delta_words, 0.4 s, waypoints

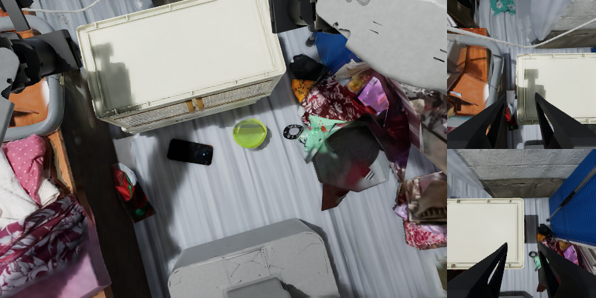R 128 523 316, -13 87 48, 97 1 25, 53. L -326 524 225, -11 88 46, 97 0 23, 52. Camera 1075, 0 100 5, 100 0 0

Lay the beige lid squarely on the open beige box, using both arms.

done
